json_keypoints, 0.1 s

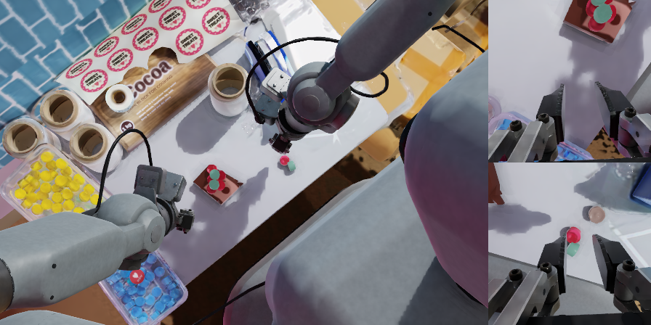R 242 -66 79, 0 11 -99, 30 -95 -10, 26. L 252 175 105, 0 -19 -98, -78 -62 12, 27. Camera 101 143 1280, 13 -10 -99, -62 -78 0
{"right": {"points": [241.3, -79.1, 198.0, 234.8, -44.1, 81.2, 248.5, -87.7, 76.4]}, "left": {"points": [252.1, 197.2, 222.6, 233.6, 160.5, 107.5, 269.7, 189.4, 101.9]}}

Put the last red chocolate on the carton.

{"right": {"points": [223.0, -61.7, 159.8, 215.9, -39.5, 39.7, 229.9, -84.3, 39.8]}, "left": {"points": [242.1, 257.6, 233.2, 224.8, 210.1, 122.1, 258.3, 240.1, 113.4]}}
